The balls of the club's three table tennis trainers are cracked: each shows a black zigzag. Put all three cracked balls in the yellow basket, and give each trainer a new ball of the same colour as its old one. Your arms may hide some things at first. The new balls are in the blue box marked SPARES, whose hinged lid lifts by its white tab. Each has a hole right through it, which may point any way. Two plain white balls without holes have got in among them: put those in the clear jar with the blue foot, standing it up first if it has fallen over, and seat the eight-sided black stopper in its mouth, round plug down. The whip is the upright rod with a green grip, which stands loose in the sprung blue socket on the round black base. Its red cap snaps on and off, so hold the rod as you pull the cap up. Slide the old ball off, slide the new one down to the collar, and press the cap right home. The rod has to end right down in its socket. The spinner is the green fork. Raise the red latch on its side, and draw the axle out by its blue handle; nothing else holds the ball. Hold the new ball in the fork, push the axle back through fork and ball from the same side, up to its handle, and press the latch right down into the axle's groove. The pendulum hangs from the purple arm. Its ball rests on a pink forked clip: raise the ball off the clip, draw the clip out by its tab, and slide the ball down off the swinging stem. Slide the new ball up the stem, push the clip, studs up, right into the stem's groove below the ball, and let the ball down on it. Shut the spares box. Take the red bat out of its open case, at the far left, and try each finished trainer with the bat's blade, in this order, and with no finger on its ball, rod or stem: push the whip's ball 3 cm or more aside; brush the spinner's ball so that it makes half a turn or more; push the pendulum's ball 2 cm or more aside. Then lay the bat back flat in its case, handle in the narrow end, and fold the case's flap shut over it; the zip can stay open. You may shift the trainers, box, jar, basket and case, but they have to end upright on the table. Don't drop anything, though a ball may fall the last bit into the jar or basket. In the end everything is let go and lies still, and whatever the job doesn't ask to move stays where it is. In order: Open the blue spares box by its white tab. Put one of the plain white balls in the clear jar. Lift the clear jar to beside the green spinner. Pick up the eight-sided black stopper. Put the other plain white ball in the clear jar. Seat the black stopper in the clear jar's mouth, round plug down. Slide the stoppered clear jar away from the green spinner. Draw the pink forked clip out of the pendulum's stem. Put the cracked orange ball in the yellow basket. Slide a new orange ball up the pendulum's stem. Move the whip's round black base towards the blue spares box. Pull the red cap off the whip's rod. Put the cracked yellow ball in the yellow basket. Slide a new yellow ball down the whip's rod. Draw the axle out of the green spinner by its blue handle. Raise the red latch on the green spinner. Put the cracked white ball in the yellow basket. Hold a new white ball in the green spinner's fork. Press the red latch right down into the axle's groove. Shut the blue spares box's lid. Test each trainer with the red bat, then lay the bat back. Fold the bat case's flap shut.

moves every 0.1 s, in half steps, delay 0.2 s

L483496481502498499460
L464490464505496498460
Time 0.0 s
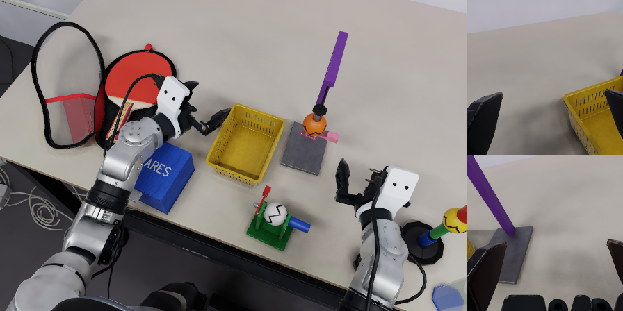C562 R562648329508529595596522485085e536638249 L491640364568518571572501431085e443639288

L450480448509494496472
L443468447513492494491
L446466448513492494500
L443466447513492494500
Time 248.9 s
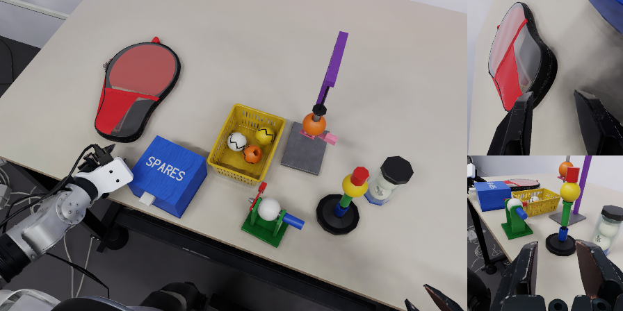C562 R565632272447511584584491554031e554614209 L442660342527542587545574450034e408626266

L485478505509494500500
L485480511507496501500
L486482513507496501500
L486484513507496501500
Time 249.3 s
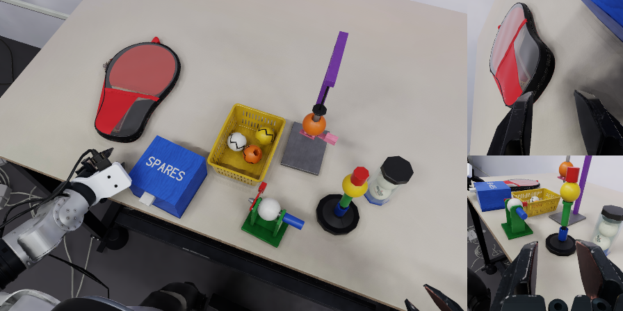C562 R565632272447511584584491554031e554614209 L442659341526541587546574451034e407625265

L484484514507496501500
L484484514507496501500
L485488511505496502500
L492492506
L495496502
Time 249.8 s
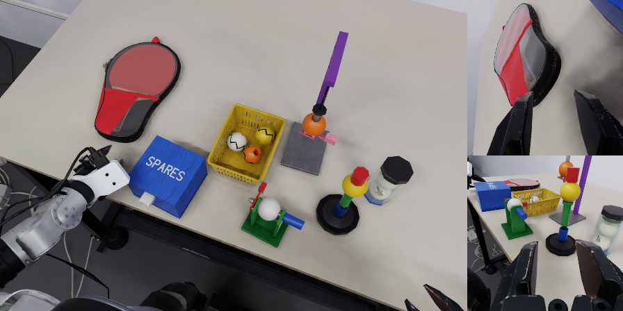C562 R565632272447511584584491554031e554614209 L441657342525539588546575453034e407625265

hold
hold
hold
hold
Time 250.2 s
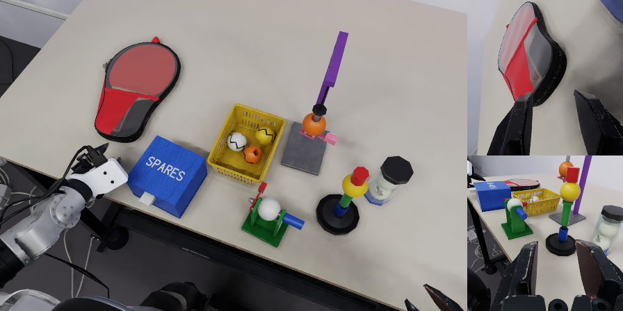C562 R565632272447511584584491554031e554614209 L440657342525539589546576454034e406625265

L497486497498496495500
L493470494496494486500
L491450489493490475500
L489434490492488468500
L490434492495490469500
L492440493497492473500
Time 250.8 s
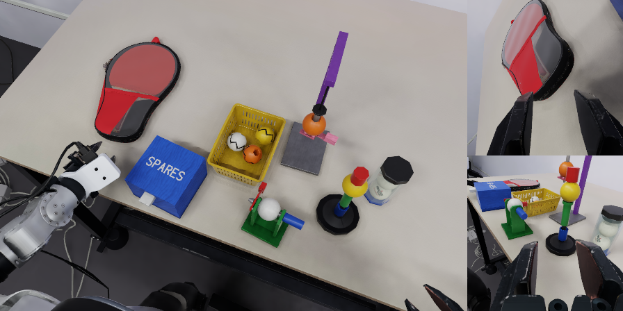C562 R565632272447511584584491554031e554614209 L437651341523540589556569454034e405623263

L498462495499496483500
L501480497499498492500
L503494501
hold
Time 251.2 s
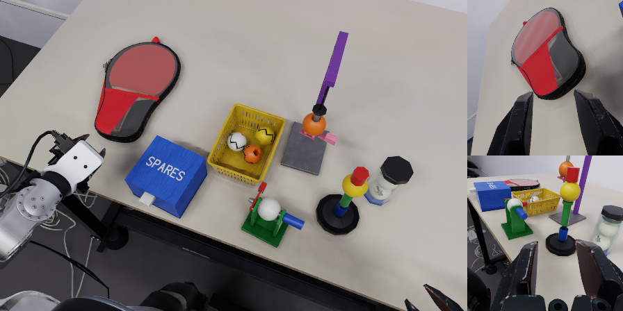C562 R565632272447511584584491554031e554614209 L436644340524539589565562455034e404620260

hold
hold
hold
hold
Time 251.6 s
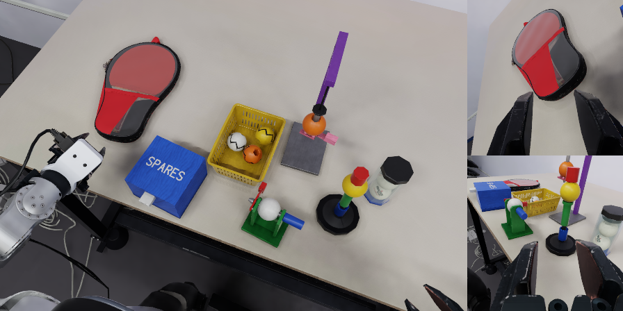C562 R565632272447511584584491554031e554614209 L436644340524539589565562455034e404620261

hold
hold
hold
hold
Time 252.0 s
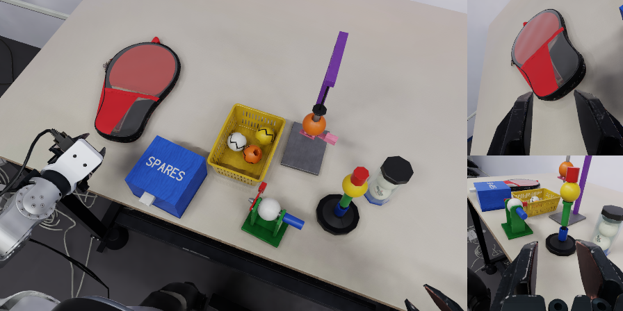C562 R565632272447511584584491554031e554614209 L436644340524539589565561455034e404620261

hold
hold
hold
hold
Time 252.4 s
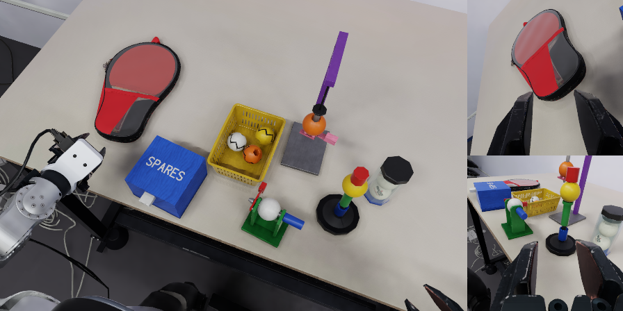C562 R565632272447511584584491554031e554614209 L436644340524539589565561455034e404620261

hold
hold
hold
hold
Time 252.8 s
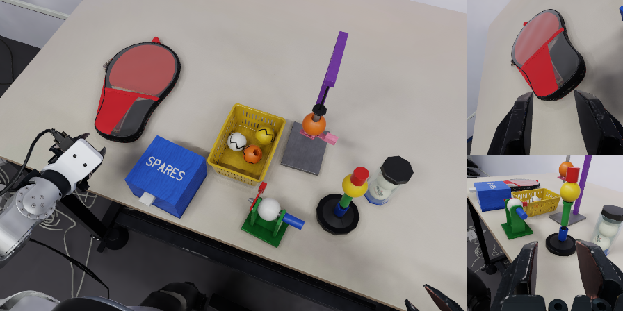C562 R565632272447511584584491554031e554614209 L436644340524539589565561455034e404620261

done
